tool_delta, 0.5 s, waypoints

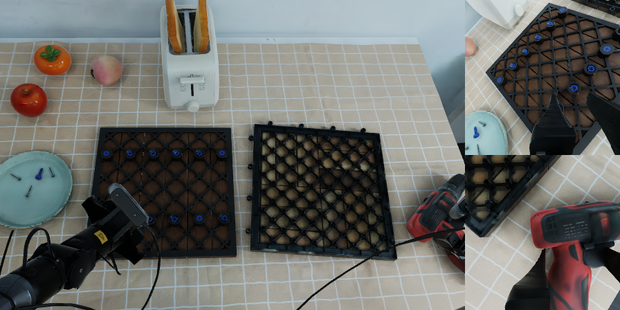R 536 822 276, -21 93 31, 78 -3 62, 80. L -146 774 271, 28 75 61, 68 29 -67, 45. Camera 863, 6 88 47, 100 -7 0

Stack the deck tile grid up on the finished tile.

R509495474503500501499 L438439477467483493501
